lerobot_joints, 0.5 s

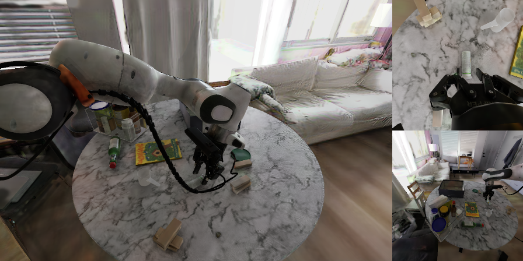R joints -13 63 -18 -54 16 92 -7, 617 -257 36, -38 17 -91, 39 92 0, 56. Camera 217 -514 573, 67 47 -57, 57 -82 1
{"j1.pos": -13.1, "j2.pos": 63.2, "j3.pos": -18.2, "j4.pos": -54.0, "j5.pos": 16.2, "j6.pos": 92.4, "j7.pos": -6.6, "grip.pos": 63}

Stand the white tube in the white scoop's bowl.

{"j1.pos": -12.7, "j2.pos": 62.9, "j3.pos": -18.2, "j4.pos": -57.0, "j5.pos": 16.3, "j6.pos": 95.4, "j7.pos": -7.1, "grip.pos": 63}
